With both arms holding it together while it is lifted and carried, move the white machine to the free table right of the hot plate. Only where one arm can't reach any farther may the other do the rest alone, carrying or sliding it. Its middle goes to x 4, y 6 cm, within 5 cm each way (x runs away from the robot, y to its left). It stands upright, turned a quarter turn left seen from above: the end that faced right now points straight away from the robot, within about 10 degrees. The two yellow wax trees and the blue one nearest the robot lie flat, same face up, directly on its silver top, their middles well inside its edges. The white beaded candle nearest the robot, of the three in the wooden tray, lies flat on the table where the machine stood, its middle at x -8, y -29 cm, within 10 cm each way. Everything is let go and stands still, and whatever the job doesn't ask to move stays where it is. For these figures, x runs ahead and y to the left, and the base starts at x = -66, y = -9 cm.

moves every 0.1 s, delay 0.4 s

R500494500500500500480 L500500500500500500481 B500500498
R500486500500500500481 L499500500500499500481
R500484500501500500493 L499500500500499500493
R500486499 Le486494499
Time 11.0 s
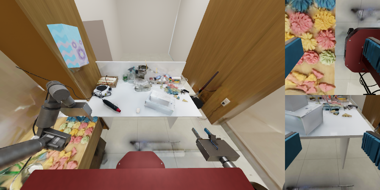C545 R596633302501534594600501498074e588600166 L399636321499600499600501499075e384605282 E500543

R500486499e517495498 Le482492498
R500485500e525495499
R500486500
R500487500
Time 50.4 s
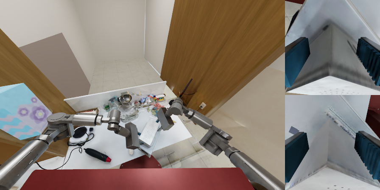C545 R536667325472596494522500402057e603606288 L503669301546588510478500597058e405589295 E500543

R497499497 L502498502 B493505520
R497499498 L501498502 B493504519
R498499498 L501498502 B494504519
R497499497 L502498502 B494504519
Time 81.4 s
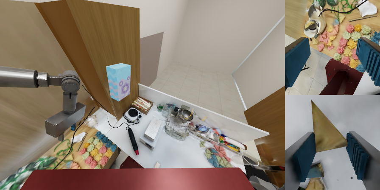C544 R641698222503598483401500487035e596615188 L396613290458587474514535593057e374521288 E500543

R500486500
R500486500
R500486500
R500489500
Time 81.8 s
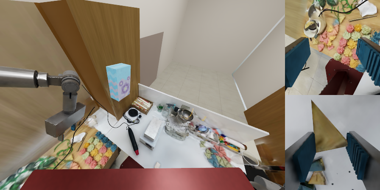C544 R641692222503598483401500487035e597614187 L396613290458587474514535593057e374521288 E500543

R501495500
hold
hold
hold
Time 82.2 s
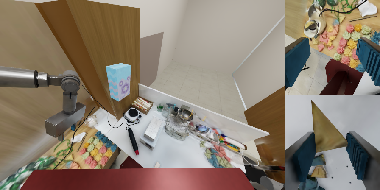C544 R641687222503598483401500487035e598613186 L396613290458587474514535593057e374521288 E500543

hold
R494502506501497502500e499502503
R479506522502490506500e498508510
R460508543504480510500e496515521
R445506561506470512500e492520531
R434501572509462514500e491523540
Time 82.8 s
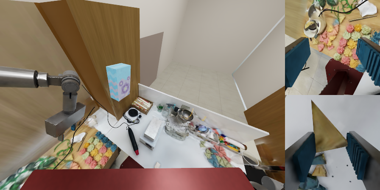C544 R641686222503598483401500486035e598614187 L396613290458587474514535593057e374521288 E500543

R427493578511457514500e489522547
R427484577512454511500e488520552
R429475572513452508500e487516554
R436469563514454505500e487511553
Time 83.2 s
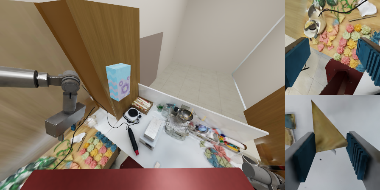C544 R625688238494599487410489458035e597619194 L396613290458587474514535593057e374521288 E500543

R446468554513458502500e488506548
R457471541511464500500e490502542
R470476530509474499500e492500531
R483485517506485499500e495499518
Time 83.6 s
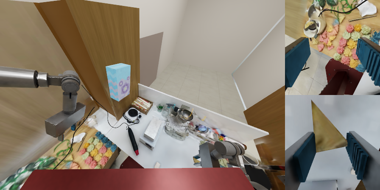C544 R590681273482598496470490405035e591628218 L396613290458587474514535593057e374521288 E500543

R494494506502494499500e498499506
hold
hold
hold
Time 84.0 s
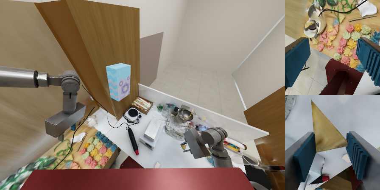C544 R573670289482598502517505402035e587629234 L396613290458587474514535593057e374521288 E500543

hold
R495500505501497501500e500500503
R480498520504486501500e499498515
R461494537508473501500e497496532
R447491547511463500500e495491545
R440489552512457497500e494486555
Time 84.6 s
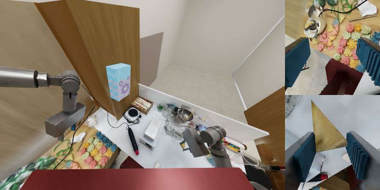C544 R572669290482598502521506402035e586629237 L396613290458587474514535593057e374521288 E500543

R442489551512455493500e493479559
R450489550512455490500e492473559
R463490547511459488500e492469554
R476491544510465486500e492467548
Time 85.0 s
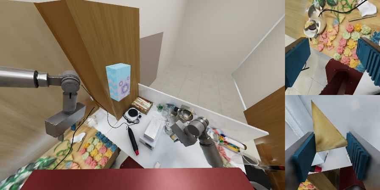C544 R554667306481598505562516423035e584626251 L396613290458587474514535593057e374521288 E500543

R488491539508473487500e493468539
R497493532505482490500e495474528
R499495519503490494500e496484516
R500497507502496497500e498494505
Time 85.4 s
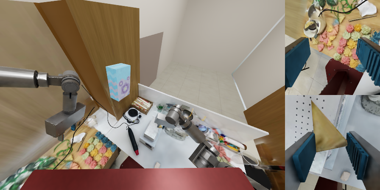C544 R536663324489599511595514473035e581616272 L396613290458587474514535593057e374521288 E500543

hold
hold
hold
hold
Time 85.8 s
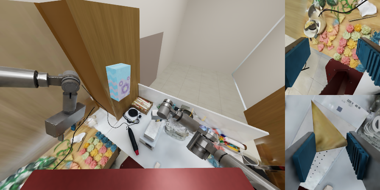C544 R533660337500598517600500503035e579606285 L396613290458587474514535593057e374521288 E500543

R499506500
R499512500
R500514499
R500513500
R499513500
R499514500
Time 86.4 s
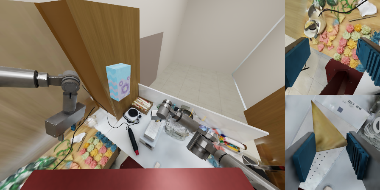C544 R532662337500598518600499505035e578606284 L396613290458587474514535593057e374521288 E500543

R499514500e504499501
R500507500e505497503
R501505499
R500508500
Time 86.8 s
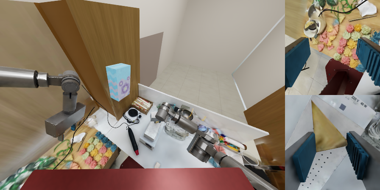C544 R532667337500598518600499505035e578607283 L396613290458587474514535593057e374521288 E500543

R500505500500501500515
R500501500500500500515
R500500500500500500506
hold
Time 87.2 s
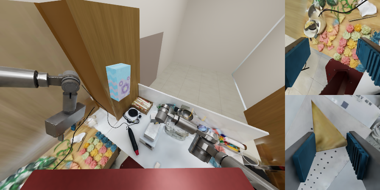C544 R531672337500598518600499505035e579607283 L396613290458587474514535593057e374521288 E500543

hold
hold
R500493500
R500487500
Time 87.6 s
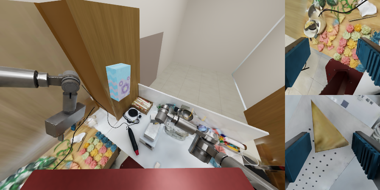C544 R531673337500598518600499505050e579608283 L396613290458587474514535593057e374521288 E500543

R500486500
R500490500
R500490501500500500512
R500487500500500500512e504493507
R500486500e504492508
R500486500
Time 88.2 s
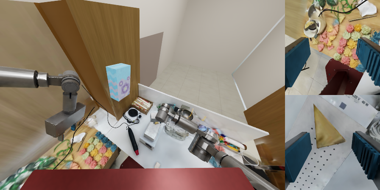C544 R532669337500598518600499505050e580607284 L396613290458587474514535593057e374521288 E500543

R500486500
R500486501
R500486500
R500486500
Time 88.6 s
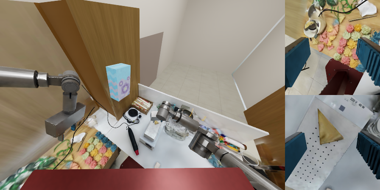C544 R531663337500598518600499505061e580604286 L396613290458587474514535593057e374521288 E500543

R499486500
R500486500
R500486500
R500486500
